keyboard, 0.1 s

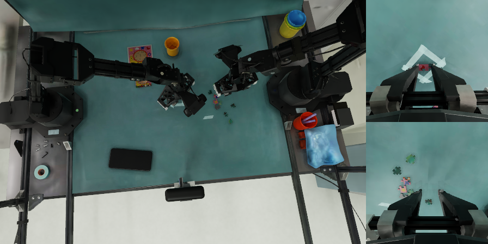R 180 820 302, 0 100 0, 94 0 33, 29. L -32 847 286, 0 100 0, -72 0 -70, 23. Camera 861, -1 98 21, 100 1 0

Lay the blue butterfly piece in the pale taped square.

L> a7 w5 q3 x4
